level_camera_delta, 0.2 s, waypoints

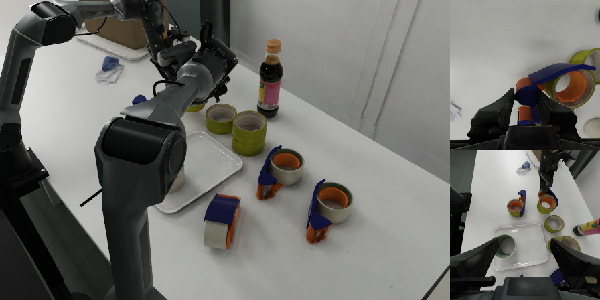R -85 526 717, -32 79 53, 83 -3 55, 99. L -165 656 1020, 15 99 6, 61 -4 -79, 40. Camera 749, 0 69 73, 100 0 0

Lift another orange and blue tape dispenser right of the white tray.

R500500500500500500501 L499520500500500500460
